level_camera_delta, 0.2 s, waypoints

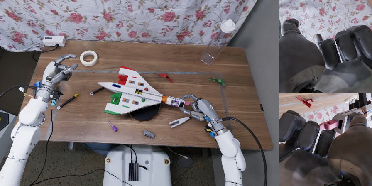R 229 786 314, -82 48 32, -23 24 -94, 36, tips -41 -145 233, -38 -191 236, -13 -144 135, 8 -147 132, 28 -154 129. L -274 599 433, 94 -3 33, -31 26 91, 49, tips -65 137 226, -65 197 227, -25 147 126, -5 154 128, 13 161 121. Camera 947, 1 90 43, 100 -1 0

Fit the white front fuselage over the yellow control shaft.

R490500503500500500464t500500500i500500500r500500500 L500500500500500500503t500500500i500500500
